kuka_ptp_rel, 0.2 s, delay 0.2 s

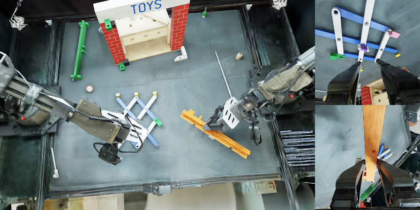R joints 25 -18 58 -21 9 -88, -133 -156 98, -24 61 -76, -61 51 60, 19. L joints -26 12 14 20 70 84, -94 98 94, 34 -7 -94, 47 88 10, 25. Camera -290 14 818, 32 -2 -95, -8 -100 -1

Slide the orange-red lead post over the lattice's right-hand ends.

R: PTP_REL {A1 -2.57, A2 1.02, A3 1.49, A4 2.00, A5 -6.67, A6 3.54}
R: GRIP(6.3)
L: PTP_REL {A1 -2.49, A2 1.38, A3 -0.64, A4 5.54, A5 0.93, A6 2.02}
L: GRIP(25.7)
